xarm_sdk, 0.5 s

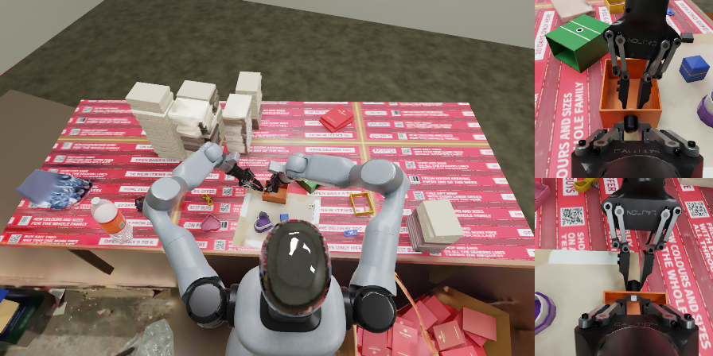R 569 82 36, 20 43 -88, 98 -18 13, 18. L 574 107 37, -11 -69 -71, -98 18 -2, 20. Camera -154 36 1192, 56 3 -83, 3 -100 -2
right.set_servo_cartesian([568.7, 81.9, 35.7, 171.5, -27.2, 83.7])
right.set_gripper_position(149)
left.set_servo_cartesian([573.7, 106.7, 37.5, -178.7, -44.4, -101.1])
left.set_gripper_position(165)

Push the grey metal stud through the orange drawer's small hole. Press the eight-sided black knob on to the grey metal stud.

right.set_servo_cartesian([568.0, 81.0, 35.6, 171.4, -27.1, 83.8])
right.set_gripper_position(252)
left.set_servo_cartesian([573.8, 106.1, 37.1, -178.9, -44.6, -101.1])
left.set_gripper_position(0)
